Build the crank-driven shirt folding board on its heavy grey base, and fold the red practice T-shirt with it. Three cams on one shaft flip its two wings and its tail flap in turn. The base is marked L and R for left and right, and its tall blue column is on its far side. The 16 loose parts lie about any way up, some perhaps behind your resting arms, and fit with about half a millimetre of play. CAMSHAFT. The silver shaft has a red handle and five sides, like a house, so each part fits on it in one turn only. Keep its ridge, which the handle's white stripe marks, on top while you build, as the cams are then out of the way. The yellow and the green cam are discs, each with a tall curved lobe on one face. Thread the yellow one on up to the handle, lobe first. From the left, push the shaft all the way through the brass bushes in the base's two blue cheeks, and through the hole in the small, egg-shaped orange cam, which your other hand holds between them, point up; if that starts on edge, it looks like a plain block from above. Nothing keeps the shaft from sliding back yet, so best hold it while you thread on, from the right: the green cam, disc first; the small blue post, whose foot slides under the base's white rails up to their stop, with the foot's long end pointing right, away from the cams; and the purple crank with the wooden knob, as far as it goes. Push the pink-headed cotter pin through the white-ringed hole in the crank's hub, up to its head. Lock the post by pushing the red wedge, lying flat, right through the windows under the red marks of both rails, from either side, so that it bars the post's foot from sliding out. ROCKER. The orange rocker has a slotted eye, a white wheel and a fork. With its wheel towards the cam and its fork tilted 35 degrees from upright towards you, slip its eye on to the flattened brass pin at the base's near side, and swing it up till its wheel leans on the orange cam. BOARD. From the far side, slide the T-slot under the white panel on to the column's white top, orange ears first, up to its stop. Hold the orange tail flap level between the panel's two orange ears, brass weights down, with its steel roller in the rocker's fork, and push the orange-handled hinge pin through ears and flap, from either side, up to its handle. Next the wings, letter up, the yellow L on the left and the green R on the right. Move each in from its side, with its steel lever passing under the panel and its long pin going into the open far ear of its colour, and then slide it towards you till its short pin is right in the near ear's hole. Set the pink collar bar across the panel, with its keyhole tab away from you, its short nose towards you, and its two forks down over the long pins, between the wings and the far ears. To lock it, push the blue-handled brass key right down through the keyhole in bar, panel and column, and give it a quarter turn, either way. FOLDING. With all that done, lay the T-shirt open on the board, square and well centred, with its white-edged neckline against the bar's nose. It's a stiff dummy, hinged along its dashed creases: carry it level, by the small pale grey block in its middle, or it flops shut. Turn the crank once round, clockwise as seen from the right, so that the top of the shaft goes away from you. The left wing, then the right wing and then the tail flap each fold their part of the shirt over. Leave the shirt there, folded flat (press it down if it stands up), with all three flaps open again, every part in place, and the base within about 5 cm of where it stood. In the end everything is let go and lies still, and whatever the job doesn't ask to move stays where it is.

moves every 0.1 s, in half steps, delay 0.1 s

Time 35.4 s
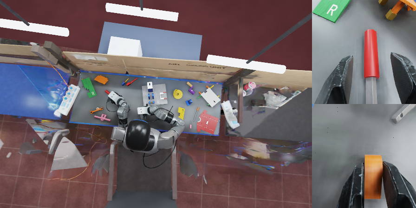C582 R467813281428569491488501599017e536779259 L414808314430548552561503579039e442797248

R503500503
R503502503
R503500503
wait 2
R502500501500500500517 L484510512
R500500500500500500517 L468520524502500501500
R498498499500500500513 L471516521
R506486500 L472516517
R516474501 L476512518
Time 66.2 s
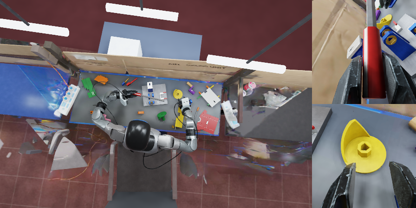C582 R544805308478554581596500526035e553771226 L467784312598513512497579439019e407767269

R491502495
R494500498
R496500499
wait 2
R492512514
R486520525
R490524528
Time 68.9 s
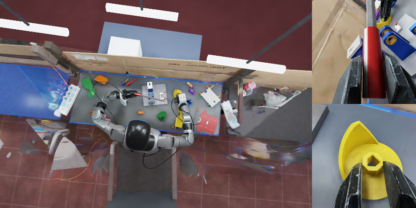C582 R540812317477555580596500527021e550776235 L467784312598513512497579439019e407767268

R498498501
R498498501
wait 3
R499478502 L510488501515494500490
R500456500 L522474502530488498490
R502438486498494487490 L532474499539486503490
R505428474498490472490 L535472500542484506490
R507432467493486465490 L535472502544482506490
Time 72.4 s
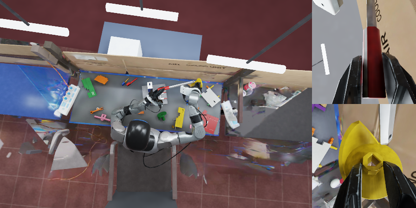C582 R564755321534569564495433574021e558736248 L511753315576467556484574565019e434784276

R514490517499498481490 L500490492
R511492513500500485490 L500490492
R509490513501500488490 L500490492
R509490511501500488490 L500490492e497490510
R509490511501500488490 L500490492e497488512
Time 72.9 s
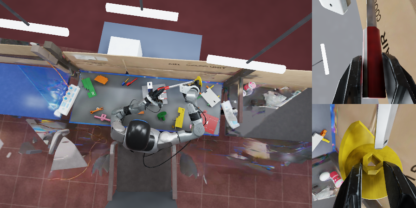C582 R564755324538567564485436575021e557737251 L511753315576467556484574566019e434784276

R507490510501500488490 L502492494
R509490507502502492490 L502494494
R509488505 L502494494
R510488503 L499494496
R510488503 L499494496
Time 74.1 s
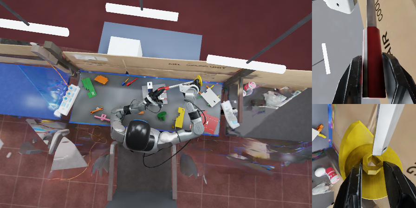C582 R564755325541565564481438576021e557737252 L511753314576466556485574566019e433782278

R506492502 L501496496
R506492502 L501496496
R506492502 L499496498
R506492502 L499496498
R506492502
R504492501
R501492502
R501494502
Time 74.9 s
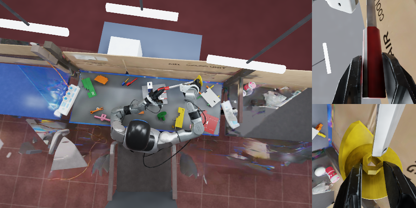C582 R565754325542564564481437575021e557737252 L511753314576466556485573566019e433782278

R502496501
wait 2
R494500500
R489500501502498501490
R489500501
R487502501
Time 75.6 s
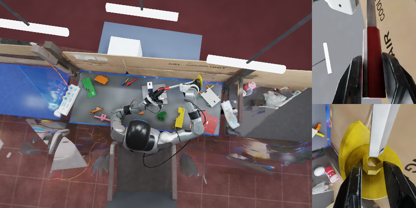C582 R564753325542564565481436575021e557737252 L511752314576465556485573566019e433782278

R485504500499498502490
R487504501
R494504500
hold
hold
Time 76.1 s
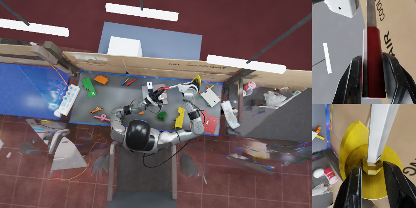C582 R562754325541564565481436575021e557737253 L511752314576465556485573566019e433782278

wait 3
R494500498
R492500498
R490500497
R492500500
R492498500
R494498500
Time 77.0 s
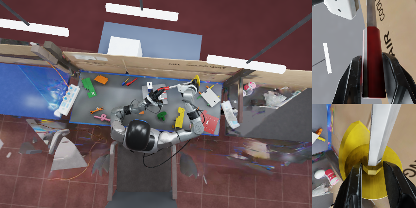C582 R561754325540565565481436575021e557737253 L511752314576465556485573566019e433782278

R494498498
R494498498
R494498498
R494498498
R494498498
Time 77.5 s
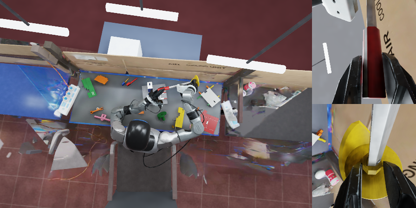C582 R560754325540565565481436575021e557738253 L511752314575465556485573566019e433782278

R494498498
R490500499
R486500498
R486500498e498488499
R487500496e498488499
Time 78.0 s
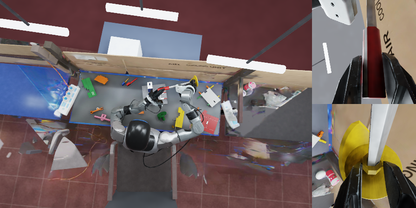C582 R557753324541564565481436574021e556737254 L511752314575465556485573566019e433782278

R485504496
R487506496 L502504499
R488504497
R490502497
R494500498
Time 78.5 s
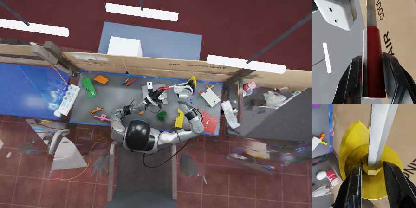C582 R555754323540564565481436575021e556736254 L511752314575465556485573566019e433782278

hold
hold
hold
hold
hold
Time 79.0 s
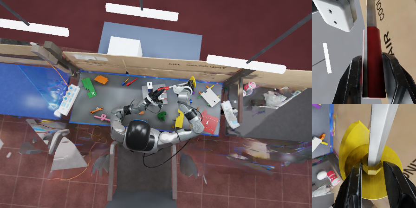C582 R554754323540564565481436575021e556736254 L511752314575465556485573566019e434783278

R498500499 L512500503
L521500506
R496500499 L527500508
L523500507
L519498506
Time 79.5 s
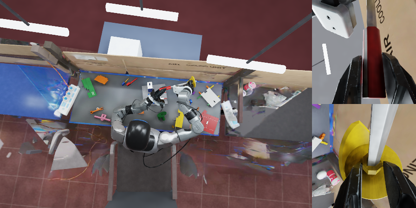C582 R554754323541564565481436575021e556736254 L515752315575465556485574566019e437783278

L512500503
R498500501 L510498503
Re499488498 L512498503e506486514
Re499486498 L513498504e508484515
R499506498 L513502504
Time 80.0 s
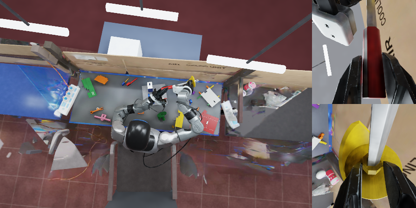C582 R554753323541563566481436574021e556735254 L517751316575464556485572567019e439782280

R499510498 L513506504
L512502503
L508500502
hold
hold
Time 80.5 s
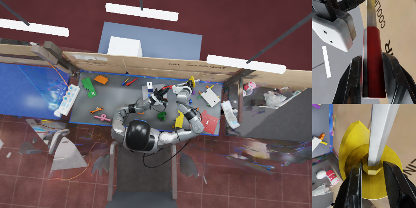C582 R553754323541564565481436575021e556734254 L519752316575465556485573567019e441781281

hold
R500500500499500502517
R500502500500500500517
R493492490500500500514
R487482480
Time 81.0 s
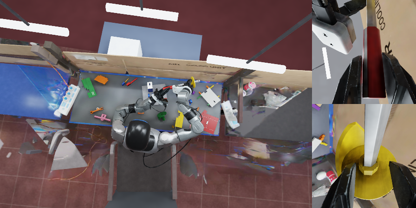C582 R553754323540564565481436574036e556734253 L519753316576466555485573566019e441781281

R482470468
R478464460
R494458450
R508454442
R518456438e504470435 Le497490510
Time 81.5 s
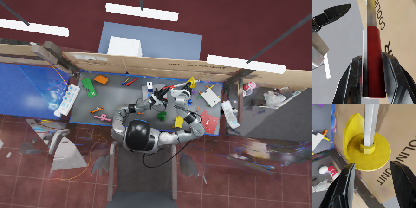C582 R552744314542563566482435574036e556730249 L519752316576466556485573566019e440780281

R504474466491494510500e499476460 L473482500491500495490e476484510
R493496490484490520500 L449468498481502493490
R490518505476490526500 L439462495477504491490
R490518505478492527500 L436466492476506491490
R482516503481492530500 L429478494471506494490
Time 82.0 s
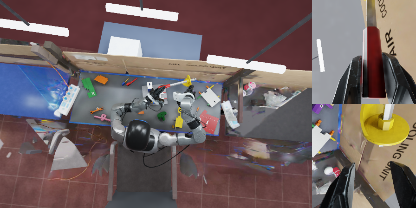C582 R551740310530572563485439578036e556727243 L510747316574469559488581558019e432777282

R480518503482492528500 L426486495471504494490
R475522499484492527500 L428492490473506494490
R471528500484492527500 L426496489473506494490
R468532497482492528500 L421498492473504494490
R464538496482490528500 L424502489473506492490
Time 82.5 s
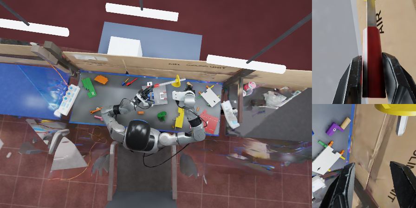C582 R545745310509583555492446584036e556727246 L490746316574482564492593536019e414770274

R460542493482490528500e498496499 L422506490474506495490
R459544492483490529500e498496499 L424508491474506495490
R457556490479492529500 L426508489477506493490e438446420
R454564487477492529500 L429510486476508491490e449442417
R450558486480490527500 L429508488479508492490
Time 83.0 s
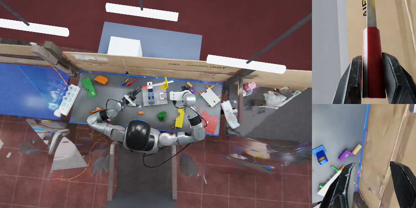C582 R536753309489588545496454589036e556728246 L472752314575494566494599515019e401761258

R446558485482490528500 L427508492479506492490
R444562484482490528500 L427504492482506491490
R443562481482490528500 L429504492482506491490
R441562481482490528500 L429514494481506494490
R440564478482490528500 L427526492476506495490
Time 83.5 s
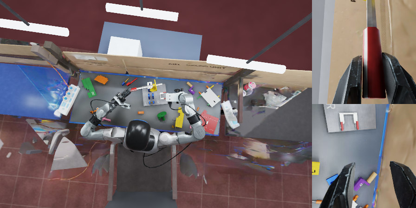C582 R526764306471589535499463593036e557730248 L458756313576500565500600500019e396756245

R440564477482490528500 L428534490474504495490
R441562475482490528500 L431538488473504494490
R439562472483490529500 L434540489473504494490
R437562472483490529500 L434544489471504494490
R458542480488494519500 L457530492479504494490
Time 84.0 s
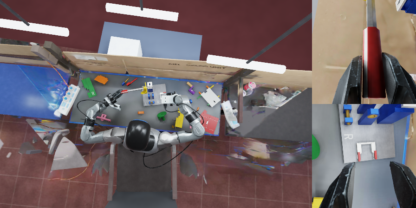C582 R514778302452584523499473596036e557735250 L443765312577511563502598481019e396757240

R459540478488492519500 L461536491477504493490
R453548474485492523500 L460544488475504493490
R443560467482490528500 L451552490469502493490
R459538476488494521500 L465536490477502493490
R463538477488494519500 L472538490477502493490
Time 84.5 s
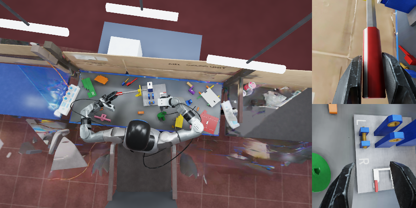C582 R504788297438578512496482598036e557742253 L434774310579519558504593465019e396756243

R456544473487494523500 L472546488475502493490
R447556466483492529500 L468556489469502493490
R447556462483490529500 L475564486466502494490
R450550463484490527500 L484566485466502494490
R456544464485492523500e487564501 L488562484468502495490
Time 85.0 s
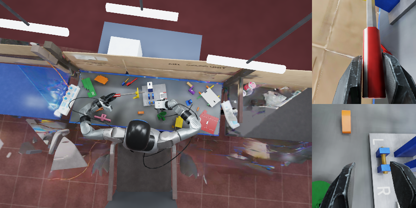C582 R493799291424565501494491599036e555751256 L431785309581526552506585448019e397758248

R470532475491494518500e491548495 L489544487476500495490
R474520480493494517500 L495536488478498496490
R478516481494494515500 L501532488482498497490
R478518475492494514500 L504528493484498497490
R482518476492496512500 L506522495486500498490
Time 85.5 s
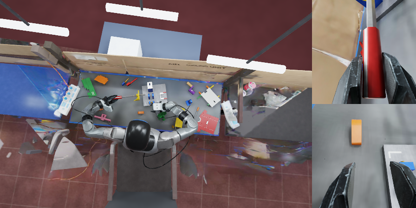C582 R488804287417556496492496600036e553760256 L432794307583531547508577436019e398762250

R486514477493496510500 L504516495488500499490
R485512479493496509500 L500514494490500499490
R487510480494496507500 L497510495492498498490
R488508482494496507500 L497508495494498498490
R491508481494496507500 L495508496494498498490
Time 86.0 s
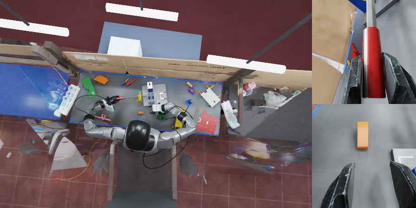C582 R486807285415553493491497600036e552763256 L434797307583533544508573432019e399763251

R489508480494496507500 L497508497494498500490
R489508480494496507500 L497508497494498500490
R490506483494496507500 L493506496
R494504486494496505500 L493502496
R496502486495496503500 L493500496
